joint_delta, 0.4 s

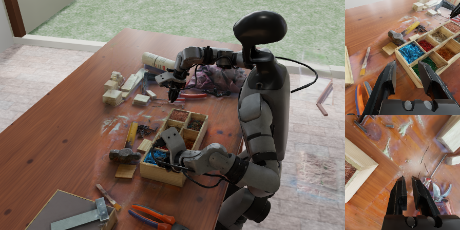R joints -70 -42 39 10 26 86 40, 347 -138 54, 23 18 -96, 69 -72 4, 12. L joints 23 54 54 -34 -41 51 -52, 223 256 126, 71 -46 -53, -53 -85 1, 39. Camera -68 951 837, 28 -75 -59, -94 -35 0

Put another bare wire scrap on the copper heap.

R508558468647467485422499 L500500500500500500500501
